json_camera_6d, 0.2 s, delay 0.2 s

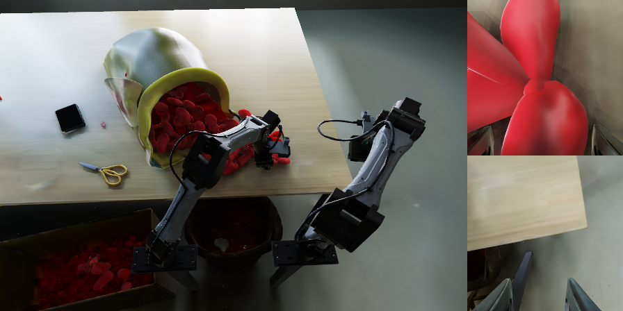R 373 2 774, 4 24 97, 99 11 -6, 38. L 138 19 1039, 31 49 81, -4 86 -51, 66. Camera 898, 0 -55 -83
{"right": {"position": [0.373, 0.002, 0.774], "rotation": [0.125, -0.963, 0.238, 0.992, 0.113, -0.065], "gripper": 0.038}, "left": {"position": [0.138, 0.019, 1.039], "rotation": [0.948, -0.127, -0.291, -0.041, 0.860, -0.509], "gripper": 0.066}}

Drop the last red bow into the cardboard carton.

{"right": {"position": [0.373, 0.002, 0.774], "rotation": [0.125, -0.963, 0.237, 0.992, 0.113, -0.063], "gripper": 0.038}, "left": {"position": [0.134, 0.026, 1.045], "rotation": [0.954, -0.116, -0.278, -0.044, 0.860, -0.508], "gripper": 0.056}}
